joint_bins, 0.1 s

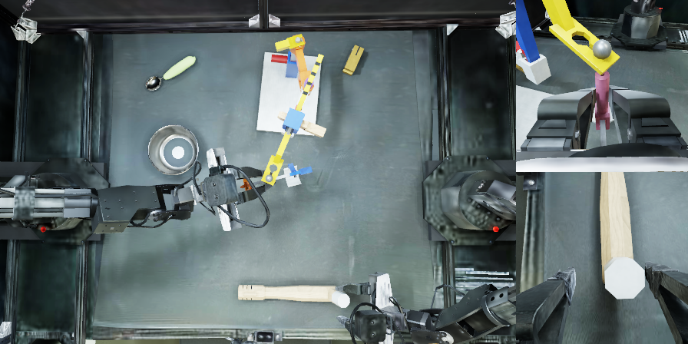R joints 56 2 48 -79 37 121, -223 -167 63, -2 72 -70, 100 1 -1, 54. L joints -1 -1 41 147 24 -153, 41 -10 169, 20 -92 -34, -98 -21 -2, 9. Camera 1 -7 855, 8 2 -100, 0 -100 -2

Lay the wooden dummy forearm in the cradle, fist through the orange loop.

127 130 128 124 127 132 225 128 128 128 128 128 128 0
